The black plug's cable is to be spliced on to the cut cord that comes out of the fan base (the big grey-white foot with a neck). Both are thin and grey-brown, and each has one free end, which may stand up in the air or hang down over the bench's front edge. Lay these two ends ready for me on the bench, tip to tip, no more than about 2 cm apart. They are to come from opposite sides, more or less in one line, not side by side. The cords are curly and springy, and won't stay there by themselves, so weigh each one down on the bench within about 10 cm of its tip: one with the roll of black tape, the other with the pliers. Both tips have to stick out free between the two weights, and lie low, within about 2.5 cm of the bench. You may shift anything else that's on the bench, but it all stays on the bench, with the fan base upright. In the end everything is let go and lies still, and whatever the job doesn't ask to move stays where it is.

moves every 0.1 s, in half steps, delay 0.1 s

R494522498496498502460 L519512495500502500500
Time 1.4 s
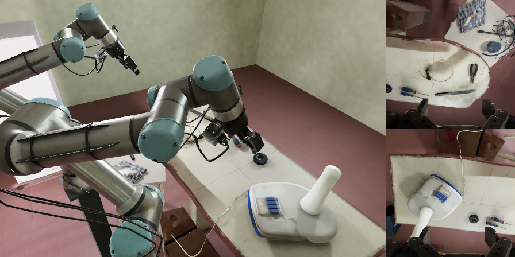C537 R543625397537588531436500577088 L437624524538588530436502577087

R488544496495496503460 L537522489499504502500
R476594491488492508460 L579546479499508504500
R466634485483488512490 L614566471499512507500
R455670482479486514460 L644584462498514509500
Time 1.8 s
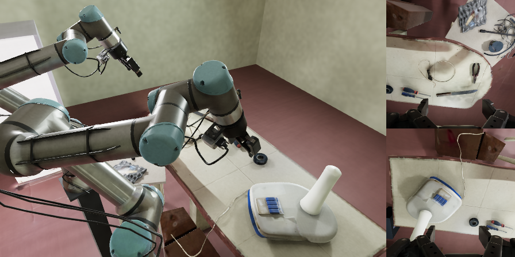C537 R542631397535589529435500576065 L441627523538588529437501578087

R450692480475484515475 L663598457498516509500
R445706479473482517485 L674604453497518510500
R444712478475482518485 L681608451497518510500
R442714476474480520500 L682610449497518510500
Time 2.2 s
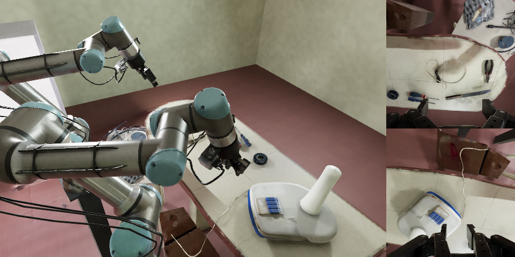C537 R536653394527594523430503572034 L460637518536589526442500582087

R442716476474480520500 L684612448497518510500
R440718475475480521500 L685612449498518509500
R439718477475480521500 L685610449498518509500
R439718477475480521500 L686608448498520509500
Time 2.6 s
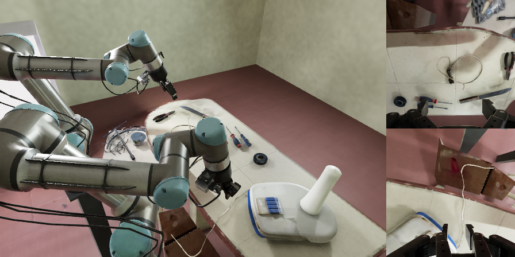C537 R530679391518597514424504565032 L482651512534591522449498586087

R439718477477480522500 L686610448497520507500
R441712478477480522500 L686610448497520507500
R441706478480480522500 L686610448497520507500
R447684480481482521500 L687610450497520507500
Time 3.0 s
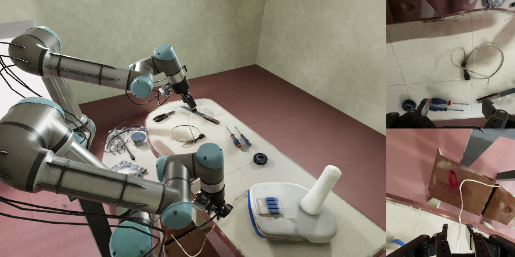C537 R523705389508600505419503558032 L505664506533593518456498590087

R451664481483484517500 L687610450497520507500
R461628484486488514500 L687610450497520507500
R469598488490490510500 L688612449495520509500
R481564492494494508500 L686612448495520509500
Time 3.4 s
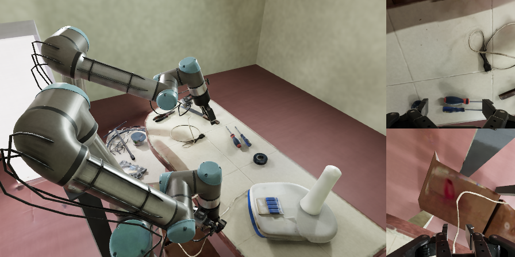C537 R517725387500600498415501553032 L527677501531594514463498593087

R488538496496496505500 L686612448497520507500
R494520498 L686612448497520507500
R496510499 L685610449497520507500
R497504500 L681608451495520506500
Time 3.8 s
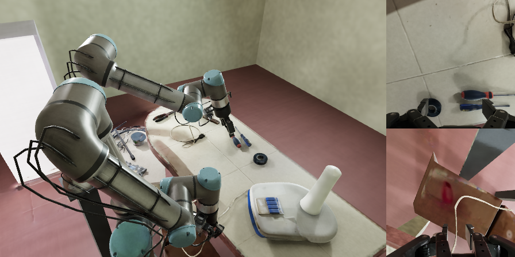C537 R516731386498600496414500551032 L550690495529595510471498596087

L675606452495520506500
L656596456496518505500
L638584463496516505500
L608566469497512503500
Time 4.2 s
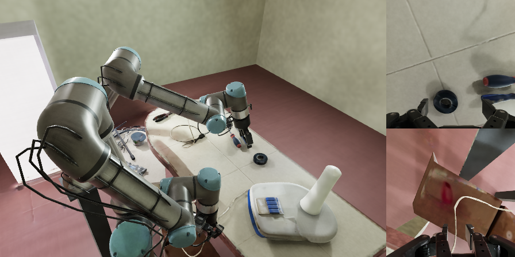C537 R515732386497600496414500551032 L571702489527596506479499598087

L583552477497510503500
L554534484499506502500
L532522490
L518512494
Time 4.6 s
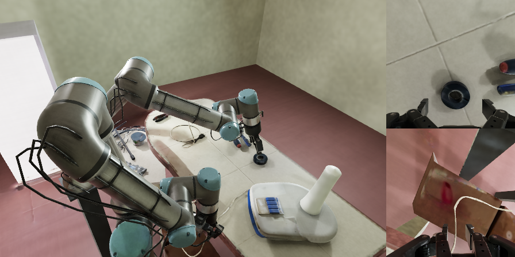C537 R515732386497600496414500551032 L582709486526596504483500599087

L509506495
L505504497
L503502497
hold
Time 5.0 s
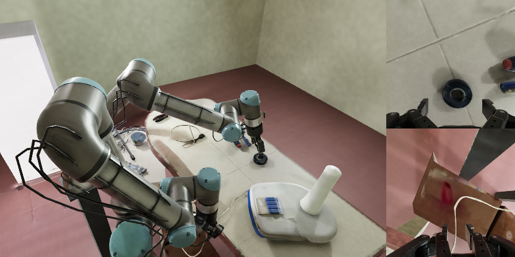C537 R515732386497600496414500551032 L583710486526596504484500599087

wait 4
R500514500 L508516509
R498528499 L518534519
R498546499 L525554523
R497560497 L530568524
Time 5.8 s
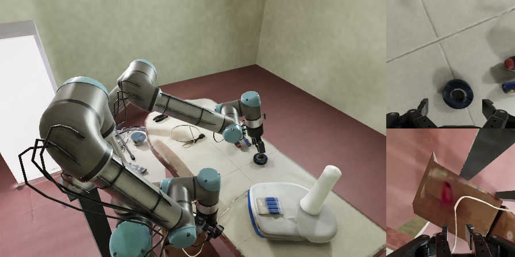C537 R515733386498600496414500551032 L584712486526597504484500599087

R497568497 L529580518
R497572497 L527586514
R496564499 L525578510
R496554499 L519570508
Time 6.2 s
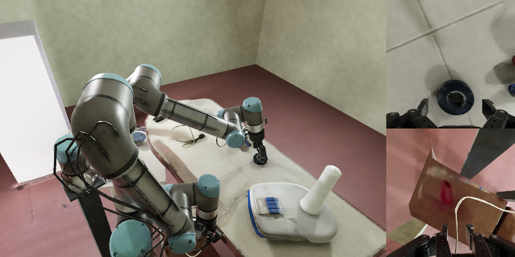C537 R515740386498600496414500551032 L588721488526597504484500599087

R497538500 L513548506
R497524500 L509530505
R498514499 L505516504
R498506499 L503508503
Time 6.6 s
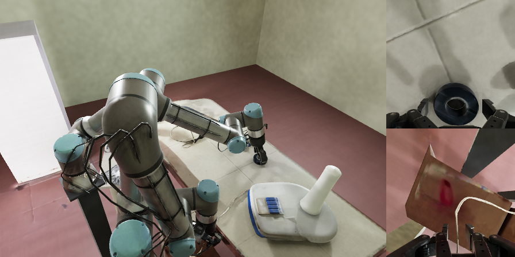C537 R515746386498600496414500551032 L589728489526597504484500599087

L503504503
hold
hold
hold
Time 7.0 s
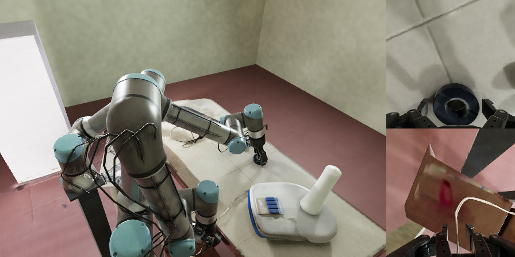C537 R515746385498600496414500551032 L590729489526597504484500599087

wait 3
R502500501500500500468 L500498500500500500460
R502500501500500500468 L498498499500500500460
R502500501500500500468 L498498499500500500460
hold
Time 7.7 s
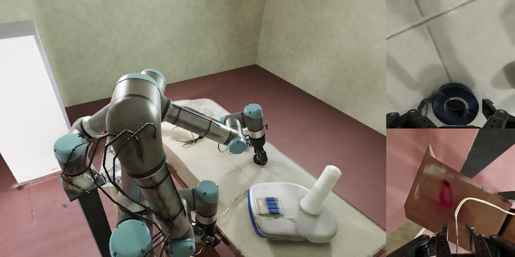C537 R515746385497600496414500551025 L590729489526597504484500599080

R500500500500500500482 L498498499500500500460
L500500500500500500460
L500500500500500500460
hold
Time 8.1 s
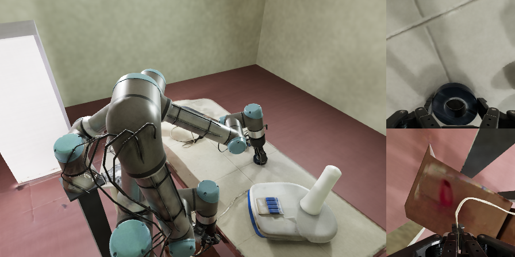C537 R515746385497600496414500551004 L590729489526597504484500599073

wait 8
R500476503501508506497 L496476499500510503490
R501452506500518510497 L491452498502520504490
R500404523500538523497 L457416493502546507490
R497362539498554534497 L424386492502568510490
R484344580495568545497 L372398487502584510490
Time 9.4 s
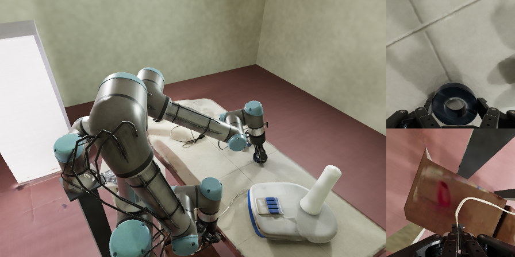C537 R515741386492600496418496557004 L588724489525597502492499600073

R472336614491578552497 L329422483501592511490
R458352651484580554497 L299446481501596508490
R449372677480580556497 L280466479499596507490
R444402696473580558497 L271474477499596504490
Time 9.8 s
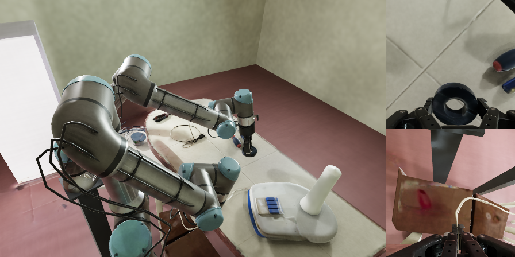C537 R513724399472596500441483579004 L570713487520598495529499596073

R443428711468580562497 L267480476497596503490
R445458715463578562497 L264482477496596499490
R448482717458574564497 L264484477494596498490
R455506692458566558497 L269484478493594497490
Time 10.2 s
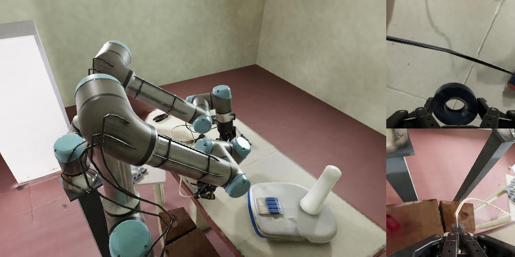C537 R506714423449586502475483595004 L543710484515598487564501577073

R461522669459558554497 L271486477493592497490
R471546625469542539497 L296488479494584495490
R480564589480526525497 L317490481492574494490
R486568556489514514497 L355492485494558495490
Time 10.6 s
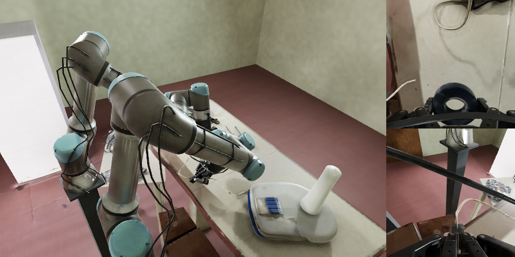C537 R502716444432573504502496600004 L516708481510597480588501547073

R492566532495506506497 L388494489495544496490
R496548517 L425496494497530497490
R498532509 L454498496498518499490
R499518504 L474500497498510499490
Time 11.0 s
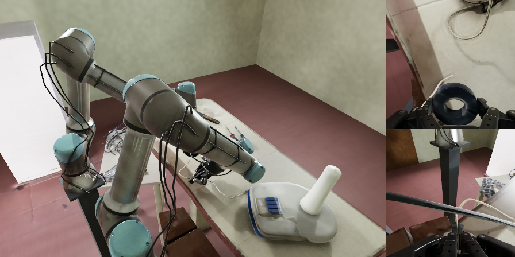C537 R501723449429570505506499600004 L502707480507597476596500529073

R499508502 L486502499
R497504500 L493502499
L496502499
hold
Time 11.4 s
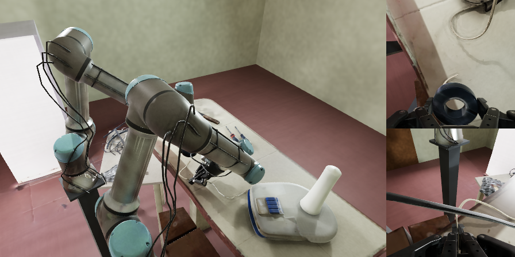C537 R501725449429570505507500600004 L499707480507597475597500525073

hold
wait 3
R502480501500510500497
R503462503500518500497
R508468506500522500497 L498518490
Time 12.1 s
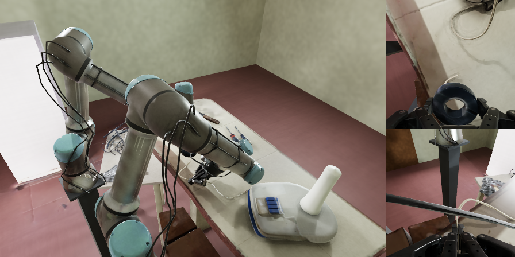C537 R500725449429570505507500600004 L499707479507597475597500524073

R511480509500524500497 L492538481500496500490
R511504509500518500497 L490562471
R508524506500514500497 L486578466499494502490
R507524503500508500497 L488578470
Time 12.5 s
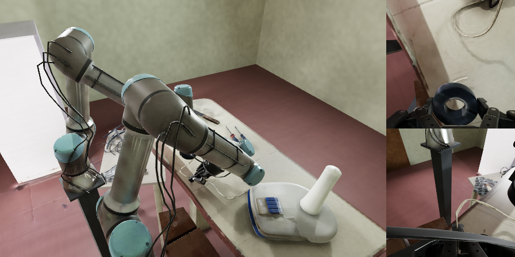C537 R501722450429570512516500599004 L499710478507597475597499526073

R504522501 L489574476
R503514500 L491568482
R503506500 L494564488
L496558492
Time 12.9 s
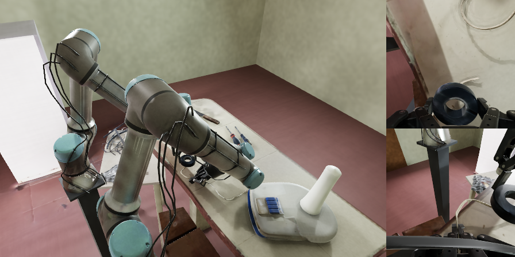C537 R501725450430570513519500598004 L497719475507597475596500527073

L498554496
L498540496
L498528499
L498516499
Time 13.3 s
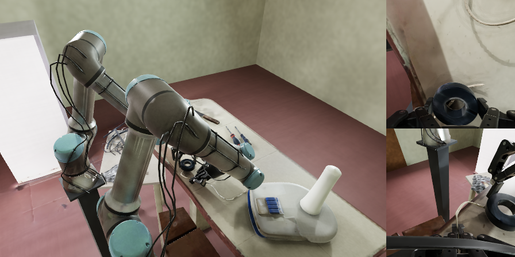C537 R502725450430570514519500598004 L497725474507596475596500527073

L498510499
L498506499
L498504499
hold
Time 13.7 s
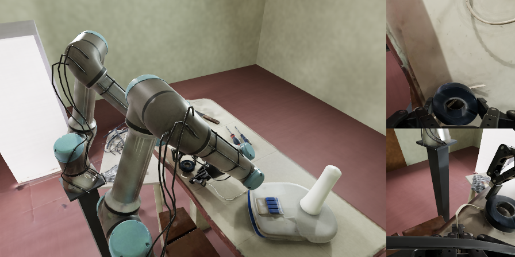C537 R502725450430570514519500598004 L497727474507596475596500527073

hold
hold
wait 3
R500500500500500500540 L500498500500500500514
R500500500500500500540 L500498500500500500514
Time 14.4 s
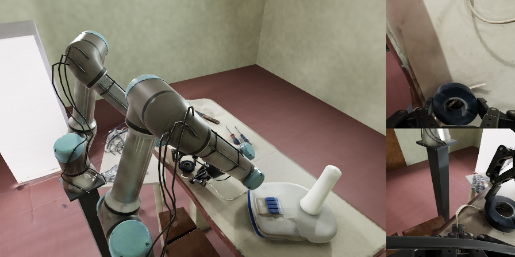C537 R502725450430570514519500598004 L497727474507596475596500527073

R500500500500500500540 L500498500500500500514
R500500500500500500540 L500498500500500500514
R500500500500500500540 L500498500501500498512
R500500500500500500533
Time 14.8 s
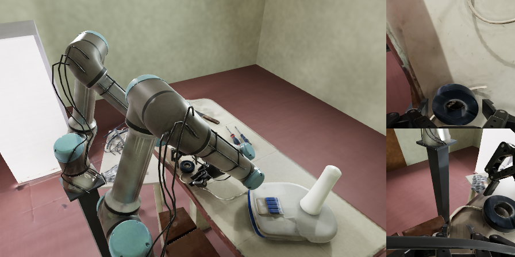C537 R502725450430570514519500598038 L497727474507597475596500527087

R500500500500500500522
R500500500500500500522
R500500500500500500512
hold
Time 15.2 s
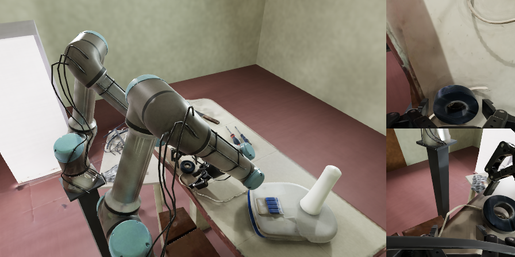C537 R502725450430570514519500598065 L497727474507597475596500527087

hold
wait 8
R515484497 L500478500
R531468494 L502454501
R562434509503498493500 L493402505502496501500
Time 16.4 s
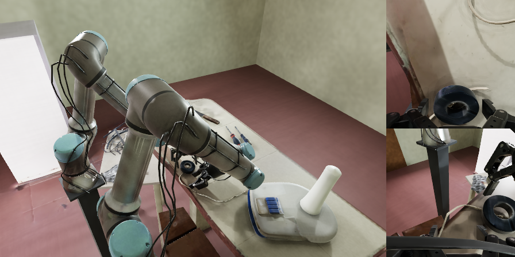C537 R502725450430570514519500598066 L497726474507597475596500527087

R589404523506494487500 L486358511502492501500
R597390568514488470500 L460330527506462502500
R597384606522482456500 L438314542512434502500
R587384640526476446500 L416310556514410501500
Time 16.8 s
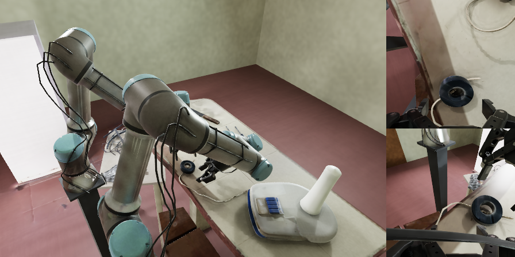C537 R511715453433573514517496599066 L495712475508597477595500533087

R580386662528472437500 L400312566516394500500
R568388676526468433500 L388314572515386497500
R558390686525466430500 L383316575513382493500
R529398693522464428500 L380318575512380489500
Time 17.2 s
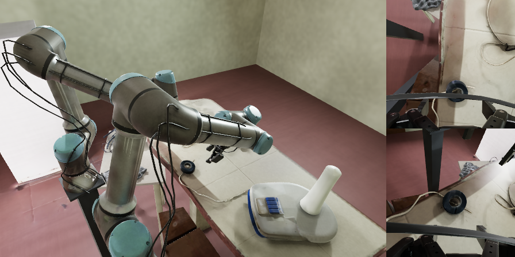C537 R521702472451586516503483599066 L484689482515598488574497568087

R501408699521462427500 L379318577510380485500
R463424699518460427500 L377320576506380479500
R436434697514460429500 L377318576505380475500
R414442695509460428500 L368326571501380470500
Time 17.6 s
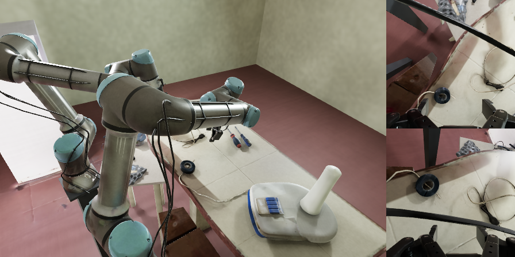C537 R523691495477596518481477596066 L470667491523597502531491594087

R401448693507460428500 L358332565498382468500
R394452692503462430500 L345350555496384463500
R389456691500462430500 L335364544496388461500
R380472686499464435500 L343386535495400462500
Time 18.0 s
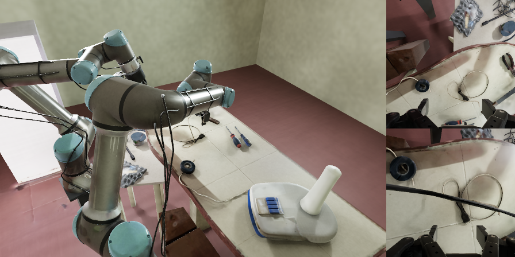C537 R512684518503598519459484590066 L453647499531594516481490598087

R373488683497466441500 L354404528495412465500
R361520668498472455500 L383428521495432471500
R353546656501476467500 L408446515496448476500
R347572644503482477500 L440464511498468483500
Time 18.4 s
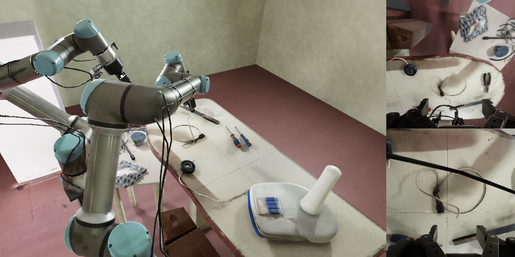C537 R498683540524595520444497583066 L436634503536589527445497584087

R344588636504484485500 L464478507499480489500
R343598630506486489500 L481488505499490494500
R343604628506486492500 L490494502498496496500
R345604622506488492500 L496496502
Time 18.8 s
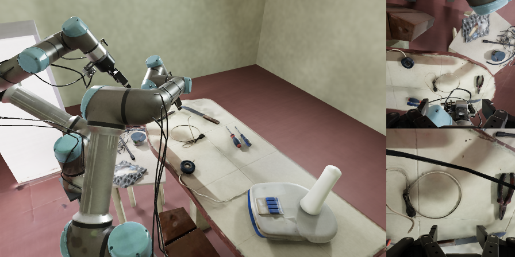C537 R479692557530593524438500579066 L430631504538588530437501577087

R350602618506488492500
R366592605505490494500
R380582594505490494500
R405566573504492495500
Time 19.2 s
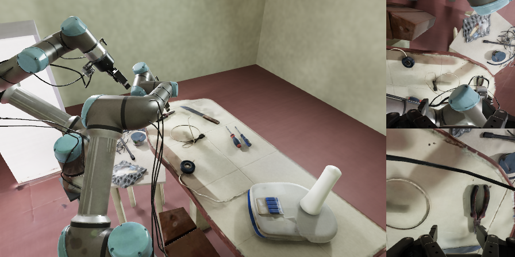C537 R462703572531591528434500575066 L430631504538588530436502577087

R428552555501494496500
R451536535
R471524520
R484514510
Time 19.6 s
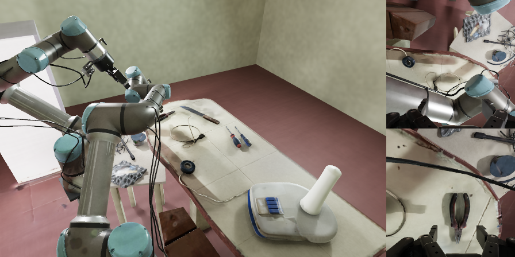C537 R452710579532590529432500573066 L430631504539587529436502577087

R492510504
R496506502
R497506500
R500504500
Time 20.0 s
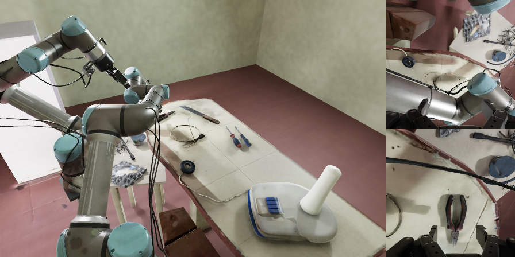C537 R451711580532590529432500573066 L430631504539587529436502577087

hold
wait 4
R506514505
R512530510
R519548518
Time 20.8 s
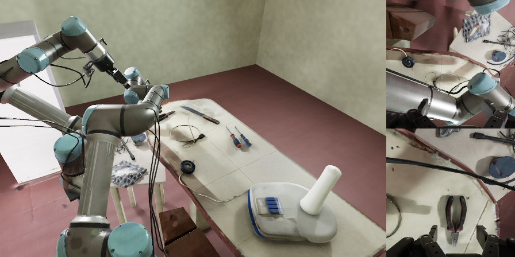C537 R451712580532590529432501573066 L430631504538588529436502577087

R524560524
R527570527
R529574528
R525568526
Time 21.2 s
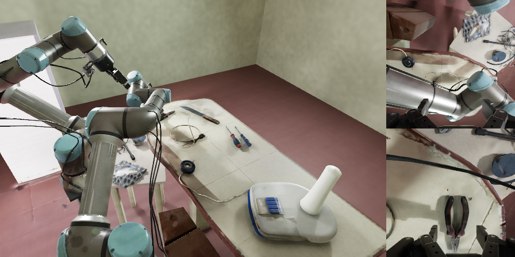C537 R453719582532590529432501573066 L430631504538588529436502577087

R522558523
R517540517
R511526512
R507514508
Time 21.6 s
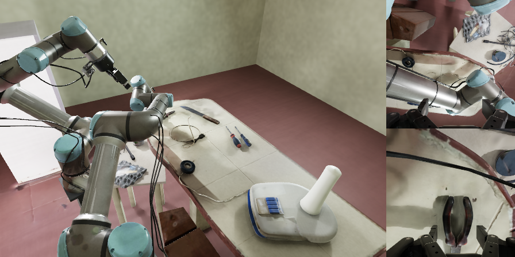C537 R456726585532590529432501573066 L430631504538588529436502577087

R503506505
hold
hold
hold
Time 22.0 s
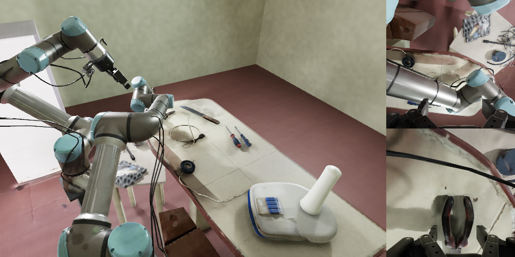C537 R456727586532590529432501573066 L430631504538588529436502577087

hold
hold
hold
R500500497500500500460 L500500500500500500460
R500500497500500500460 L500500500500500500460
